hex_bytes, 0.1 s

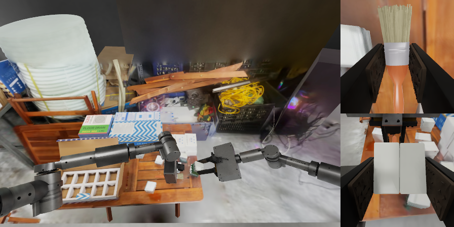R 138 688 376, -86 51 5, 6 0 100, 42. L 18 764 374, 13 99 -1, -6 0 -100, 23. Base. Camera 815, 0 68 73, 100 0 0

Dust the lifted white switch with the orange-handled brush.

8008008008008008008A88008058468047B97FEC93800800800
